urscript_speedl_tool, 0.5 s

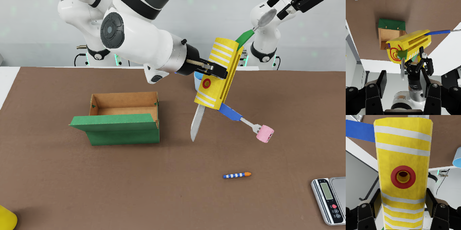R 121 541 548, 70 64 31, -65 38 66, 68. L 260 386 616, -65 74 -16, 21 -2 -98, 55. Camera 896, 0 81 59, 100 0 0

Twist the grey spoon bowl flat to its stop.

speedl(in_tool([0.000, 0.000, 0.000, 0.00, 0.00, 0.00]), a=5) # right
rq_move(174) # right
speedl(in_tool([-0.003, 0.001, 0.035, 0.00, 0.02, -0.01]), a=5) # left
rq_move(212) # left
